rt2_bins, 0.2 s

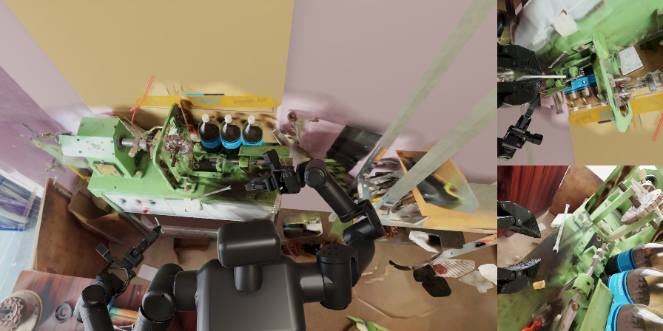R 454 -26 286, 35 60 -72, 57 -74 -35, 36. L 280 349 281, 79 -59 -16, -2 -29 96, 6. Camera -102 -10 1449, 48 -1 -87, -7 -100 -2

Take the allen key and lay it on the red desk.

0 145 109 106 84 121 129 142 116 167 113 149 156 148 255
